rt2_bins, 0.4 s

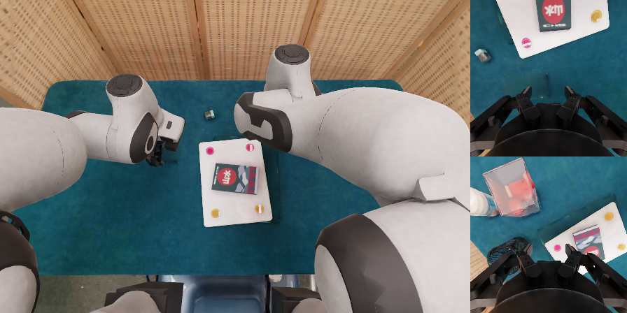R 548 -125 123, -1 -1 -100, -91 42 0, 74. L 473 207 106, 0 0 -100, -98 18 1, 74. Camera 159 -22 860, 37 1 -93, 4 -100 0

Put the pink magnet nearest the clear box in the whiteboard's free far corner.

0 128 128 128 128 128 128 32 128 128 128 128 128 128 32
